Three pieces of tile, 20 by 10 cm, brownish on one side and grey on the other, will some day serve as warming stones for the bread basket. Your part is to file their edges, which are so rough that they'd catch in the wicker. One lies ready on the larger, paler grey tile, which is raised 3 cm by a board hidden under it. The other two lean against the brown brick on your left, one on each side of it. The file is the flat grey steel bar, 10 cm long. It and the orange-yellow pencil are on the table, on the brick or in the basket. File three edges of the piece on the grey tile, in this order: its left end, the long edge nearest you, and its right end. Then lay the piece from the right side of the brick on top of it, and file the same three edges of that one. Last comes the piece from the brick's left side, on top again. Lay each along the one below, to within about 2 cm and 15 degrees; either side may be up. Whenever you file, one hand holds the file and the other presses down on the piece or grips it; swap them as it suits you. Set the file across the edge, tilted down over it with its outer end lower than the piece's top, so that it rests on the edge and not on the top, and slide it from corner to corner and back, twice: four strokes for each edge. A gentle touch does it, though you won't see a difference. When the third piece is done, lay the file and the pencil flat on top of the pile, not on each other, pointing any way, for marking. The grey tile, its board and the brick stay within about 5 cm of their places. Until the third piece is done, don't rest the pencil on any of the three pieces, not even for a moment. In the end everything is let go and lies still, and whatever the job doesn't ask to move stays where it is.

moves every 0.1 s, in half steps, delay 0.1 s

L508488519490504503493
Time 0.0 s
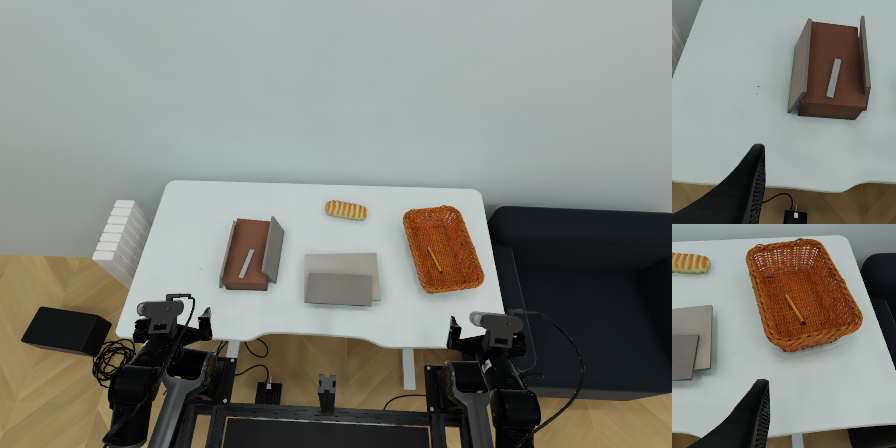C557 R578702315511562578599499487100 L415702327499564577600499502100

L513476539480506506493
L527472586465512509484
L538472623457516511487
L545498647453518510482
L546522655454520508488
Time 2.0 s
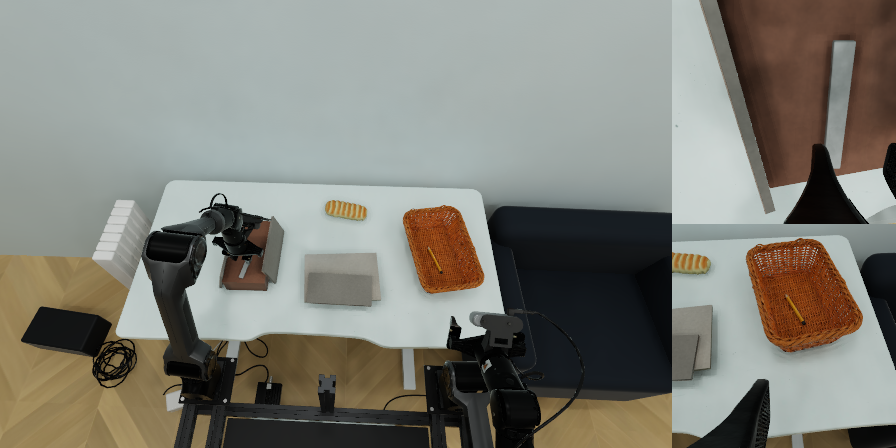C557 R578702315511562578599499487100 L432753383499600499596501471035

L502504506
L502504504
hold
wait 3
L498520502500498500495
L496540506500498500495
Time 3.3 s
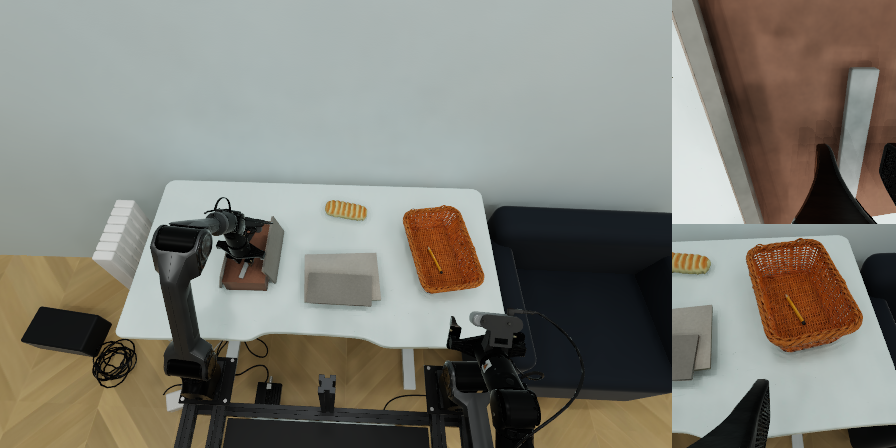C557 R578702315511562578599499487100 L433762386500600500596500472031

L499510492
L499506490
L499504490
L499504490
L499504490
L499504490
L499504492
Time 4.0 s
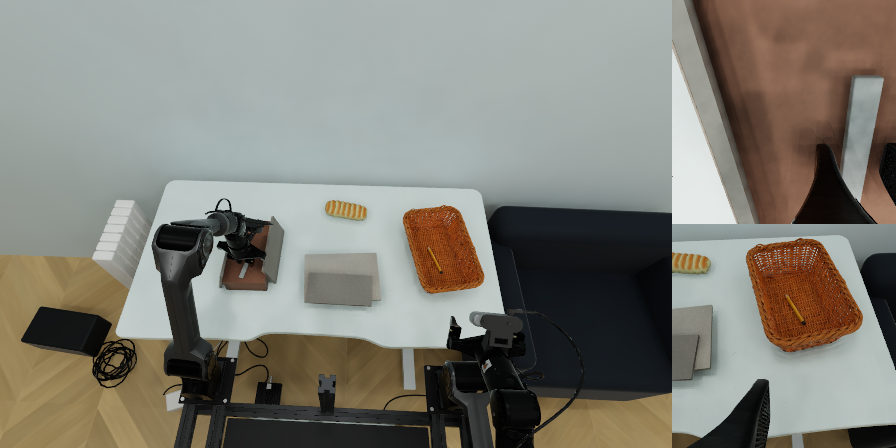C557 R578702315511562578599499487100 L433764386500600500596500472031

L498502496
hold
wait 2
L498506498
L498512496
L498510496500500500469
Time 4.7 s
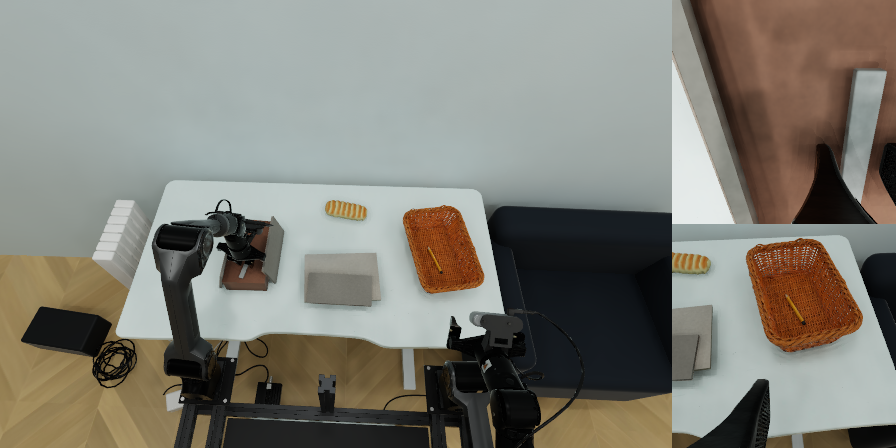C557 R578702315511562578599499487100 L433764385500600500596500472031

L498508498500500500469
L504506496498500500484
L506506496498500500487
L506506496498500500487
L506506496498500500487
L508470499500500500490
L510432505502500498490
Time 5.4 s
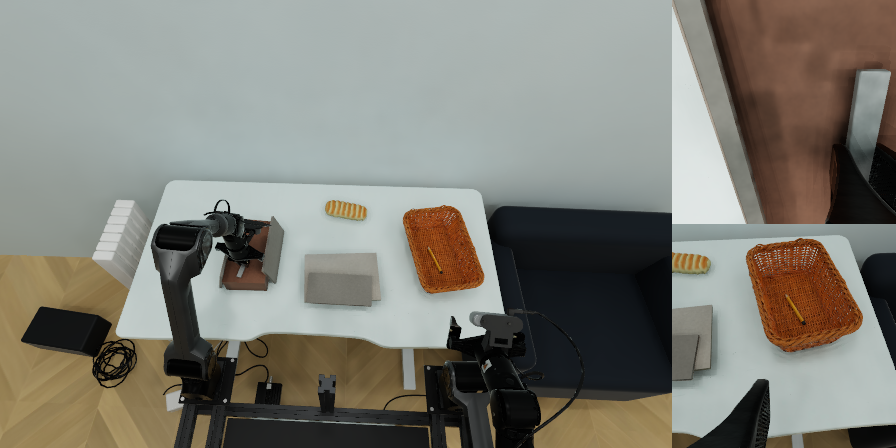C557 R578702315511562578599499487100 L431764386499600500596501473013

L516396503
L518370503
L560406501502498498490
L600450498500494498490
L642496489500490496490
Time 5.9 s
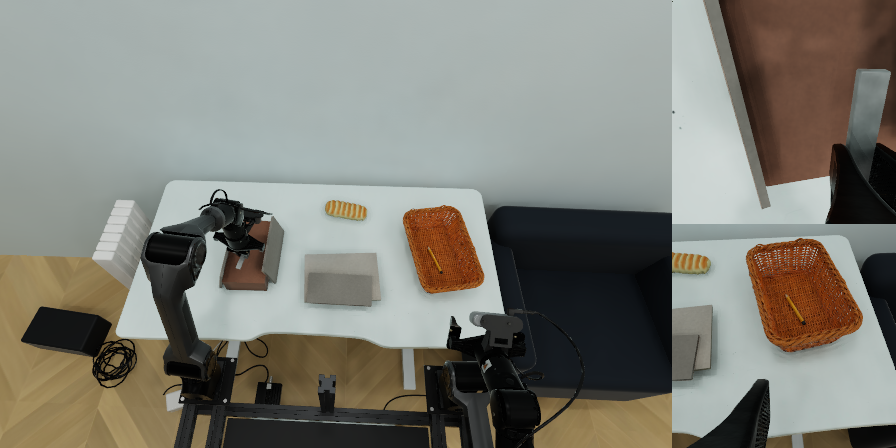C557 R578702315511562578599499487100 L436749386499600501596501473013

L663518481500488496490
L670532465498486496490
L669534455500486496490
L666534443502484496490
L663534435502484496490
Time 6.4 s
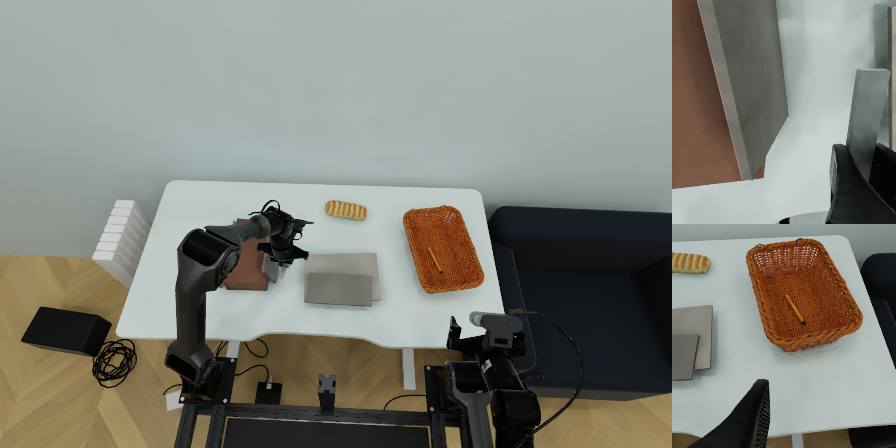C557 R578702315511562578599499487100 L467755378498600499598502479013

L652534422502484496490
L644534411502484496490
L616526419502486496490
L593520433502488496490
L557506463502492496490
